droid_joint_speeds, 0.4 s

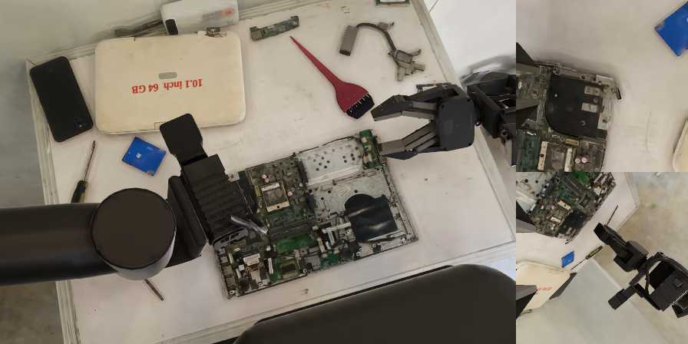R joints 116 -106 -78 -89 -13 -61 15, 341 -192 151, 11 97 -23, 72 8 69, 51. L joints -86 42 -110 -137 162 -19 78, 282 71 83, 4 0 -100, 20 -98 0, 25. Camera 167 47 755, 26 -7 -96, -25 -97 0

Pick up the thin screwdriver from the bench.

[0.00, 0.00, 0.00, 0.00, 0.00, 0.00, 0.00, 0.51, -0.09, 0.54, -0.19, -0.30, -0.12, 0.04, -0.06, 0.72]
